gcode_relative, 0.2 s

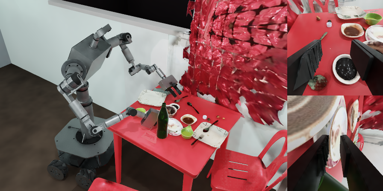R 559 -95 40, 76 40 -51, 45 24 86, 18. L 579 197 119, 77 -38 -52, -44 -90 0, 47. Camera 893 -1480 1259, -28 78 -56, 94 34 0

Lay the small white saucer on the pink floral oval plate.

T1 G91 G1 X-6.1 Y-1.7 Z0.6 A-0.1 B0.3 C0.0 S17.2
T2 G91 G1 X0.0 Y0.0 Z0.0 A0.0 B0.0 C0.0 S48.3
